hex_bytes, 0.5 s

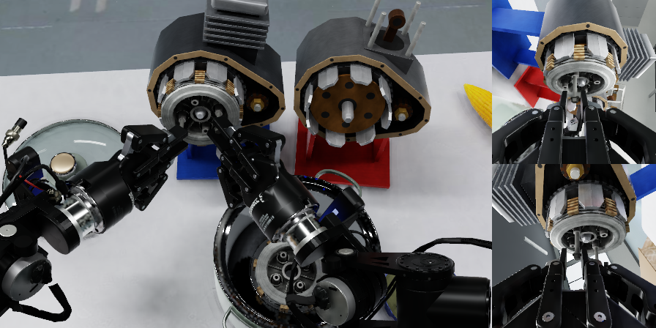R -33 646 386, -58 1 82, -39 88 -28, 20. L -92 660 380, 60 30 74, 10 -95 31, 20. Camera 902, 0 89 46, 100 0 0

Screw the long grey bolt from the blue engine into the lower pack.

7F78028209907FEA10FFF7FF80181F9638029CAFFF
